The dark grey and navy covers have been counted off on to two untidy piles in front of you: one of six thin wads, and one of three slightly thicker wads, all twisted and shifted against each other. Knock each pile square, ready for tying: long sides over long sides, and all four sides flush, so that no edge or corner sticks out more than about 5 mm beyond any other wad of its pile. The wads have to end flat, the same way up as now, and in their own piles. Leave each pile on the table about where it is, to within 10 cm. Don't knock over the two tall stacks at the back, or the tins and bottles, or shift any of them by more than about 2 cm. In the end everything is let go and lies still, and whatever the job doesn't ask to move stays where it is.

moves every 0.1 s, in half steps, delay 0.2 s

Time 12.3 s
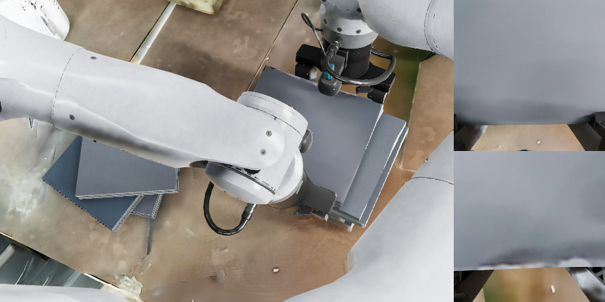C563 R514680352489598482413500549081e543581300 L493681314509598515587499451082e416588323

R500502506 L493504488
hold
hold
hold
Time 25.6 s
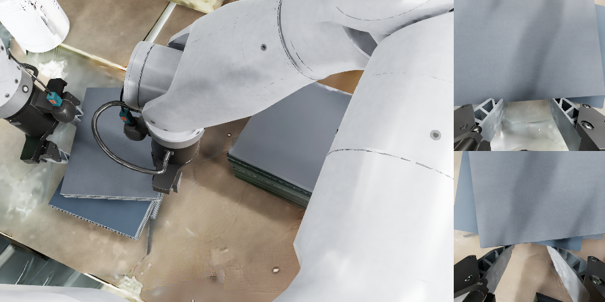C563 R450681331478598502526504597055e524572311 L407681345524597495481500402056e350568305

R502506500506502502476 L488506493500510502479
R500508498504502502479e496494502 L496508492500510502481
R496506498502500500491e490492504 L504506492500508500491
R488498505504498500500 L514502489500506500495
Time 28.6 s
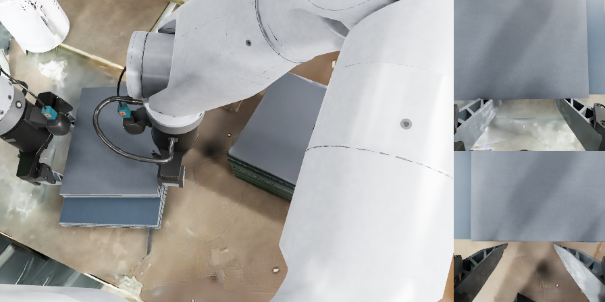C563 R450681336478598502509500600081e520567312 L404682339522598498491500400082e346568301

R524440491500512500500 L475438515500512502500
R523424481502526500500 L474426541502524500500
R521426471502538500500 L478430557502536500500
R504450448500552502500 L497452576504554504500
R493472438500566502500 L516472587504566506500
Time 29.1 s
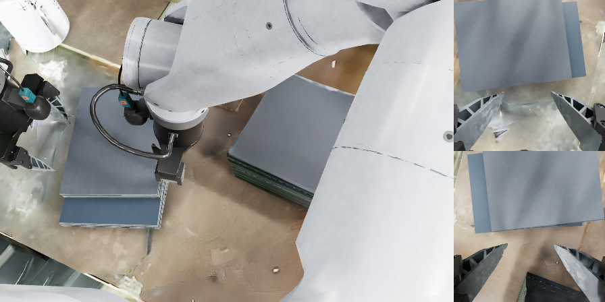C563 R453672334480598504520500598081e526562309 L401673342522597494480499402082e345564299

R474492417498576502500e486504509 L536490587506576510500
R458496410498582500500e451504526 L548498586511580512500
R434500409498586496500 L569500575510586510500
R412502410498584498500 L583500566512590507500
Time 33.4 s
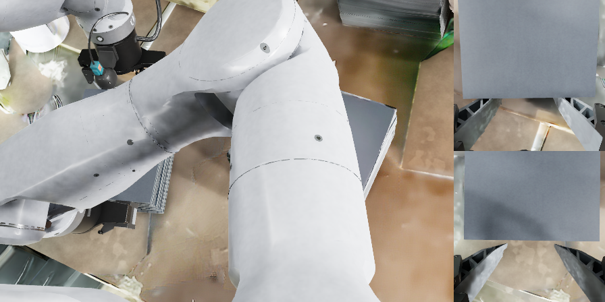C563 R422681314504598521599500484082e492592315 L431682368497599485401500516083e391576325

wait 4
R504470496500496500500 L496470506502496498500
R508440490500490502500 L493440512504490498500
R524426491500474502500 L471426519508474500500
R544430492502460500500 L455430518508460500500
R568450509502440500500 L426450503502438502500
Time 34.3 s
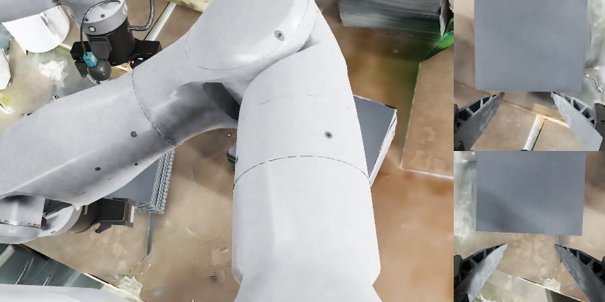C563 R424674312502598520600500491082e497588316 L430675369499599486400501510083e388572324

R585468522502422502500 L411468490496420500500
R598484544502418500500 L403486468490414498500
R597490556502418498500 L406492456486412495500
R583494576502418498500 L421498433488410493500
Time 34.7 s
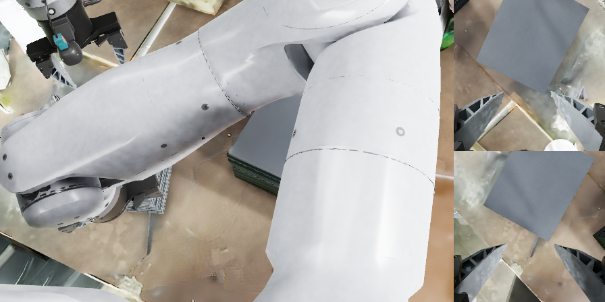C563 R436665313490598519591501541082e514577314 L416666368506599488408501462083e375564319

R570498587502416498500 L432500421494408494500
R548502592502424498500 L464502413496416496500e394506417
R530508585498428498500e488464503 L484502417498424496500e410516418
R517510567498442498500e459442514 L505502436500446496500
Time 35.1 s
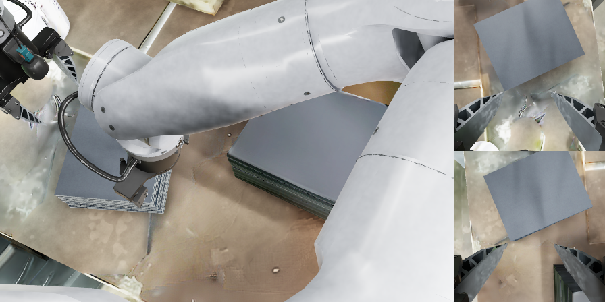C563 R448664326480597512549500587082e531570308 L401666356517598490451500413083e355562308

R515510559500448494500e443436519 L508504456498466498500
R514504539502468492500e459458514 L507502478498484498500
R507498518504492496500 L502500492
hold
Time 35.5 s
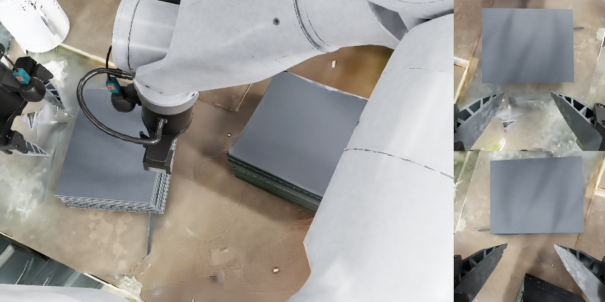C563 R450666337478597503516501599082e528565309 L401667345521598496484500401083e344565298

hold
hold
hold
R500528504 L506528496
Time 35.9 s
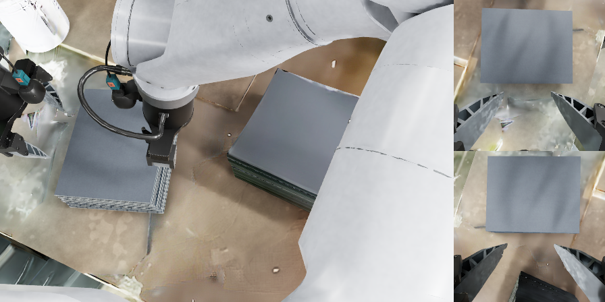C563 R451666338478598503514500599082e526564309 L401667345521598496485499401083e344565297

R498556506500498502500 L508554496502498498500
R500582500498498504500 L510578490
R498590496 L510588490498498498500
R496560494 L514558489
R490524492 L514522491
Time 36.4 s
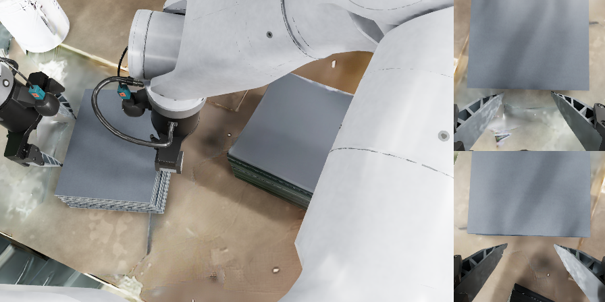C563 R451677340476597504514499599082e525569311 L403678345523597499487502401083e345569300

R488504501 L518502499
R490500500 L520498497
R492498500500498502500 L518498495498502498500
R490498500 L516496497
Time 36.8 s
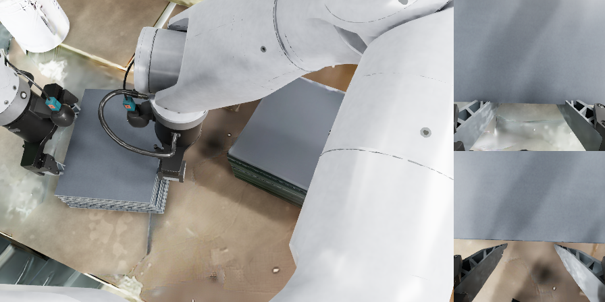C563 R450682339476597503514500599082e523573312 L405683344523597498487501401083e347571303

R486494501 L516494497
R480490499500498504500 L516492497500502496500
R482490499 L516492497
R482490501 L516490497
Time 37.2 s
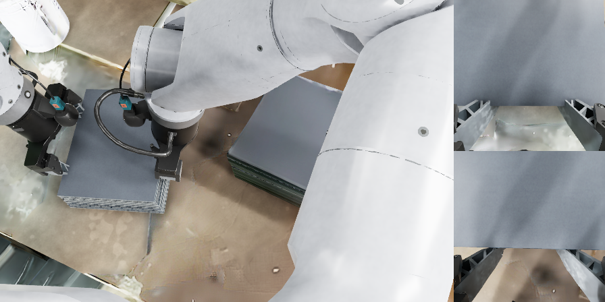C563 R448681339476597503513500599082e522573312 L407682343523597497487500401083e348571303

R484490501 L512492497
R488492499 L508494498
R504496498500500498500 L492496500500502502500
R520498495500500492500 L476498503500500506500
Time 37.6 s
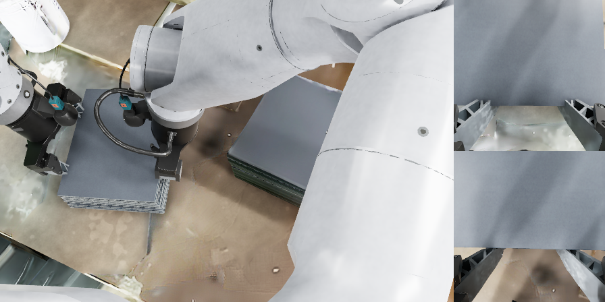C563 R448681339476597503513500599082e522573312 L407682343524597497487500401083e348571303

R518500499500500492500 L478502503
R506500500 L490502500
hold
hold
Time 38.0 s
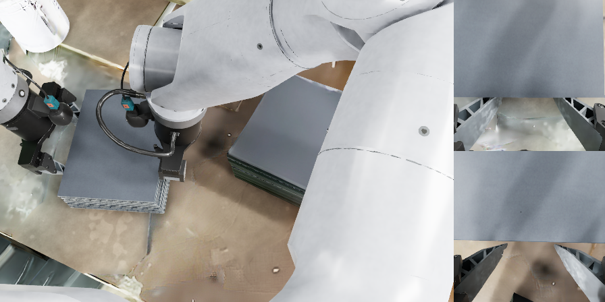C563 R451681339479598503513500599082e522571312 L405682344522598497487500401083e347570302

hold
R508478500 L486478501
R516454499 L474456501
R522412509500490502500 L472414497500490502500
R525380517500484502500 L475384489500482502500
R540356534504480500500 L469358485504478498500
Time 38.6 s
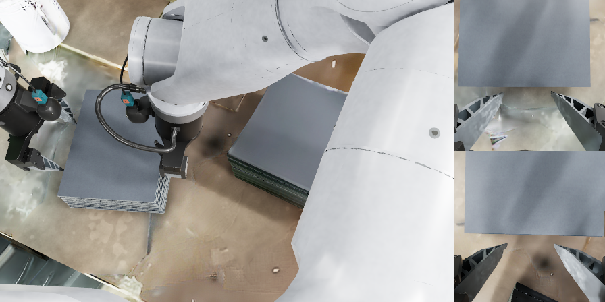C563 R452675338479598501511501599082e524567310 L401675343521598497488499401083e344568298

R552346538504476500500 L457350480504476498500
R566348539506482500500 L445352482504480496500
R574352539506488500500 L439356485504486496500
R547412526504496502500 L464416496504490498500
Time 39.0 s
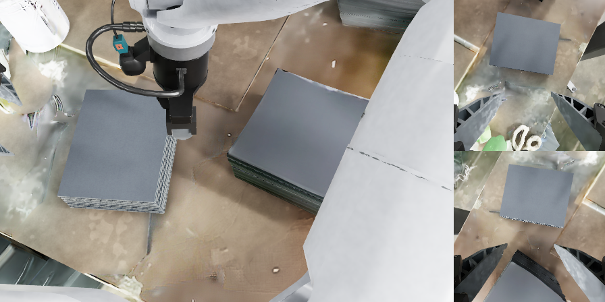C563 R460648341479598497495502600082e529549303 L392648338520598499503498400083e335564282

R517468517 L494470506506496498500
hold
hold
hold
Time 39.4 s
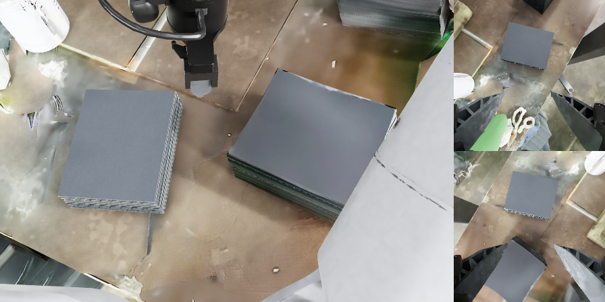C563 R468633345479598498491500600082e533541296 L386634337521598502509500400083e331567272

hold
hold
hold
hold
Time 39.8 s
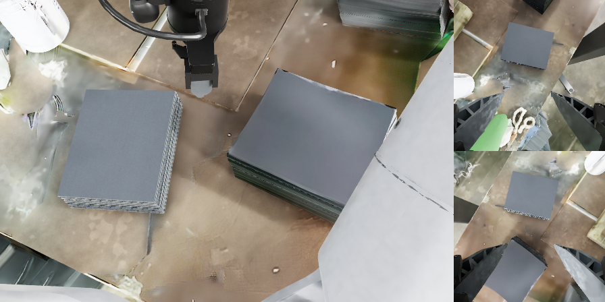C563 R468633345478598498492500600082e533541296 L387634337521598502509500400083e331567272

hold
hold
hold
hold
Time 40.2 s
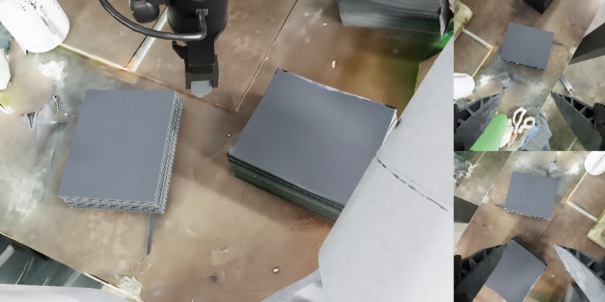C563 R468633345478598498492500600082e533541296 L387634337521598502509500400083e331567272

hold
hold
hold
hold
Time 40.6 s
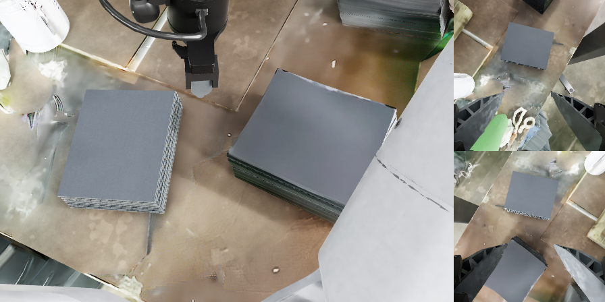C563 R468633345478598498492500600082e533541296 L387634337521598502508500400083e331567272

done
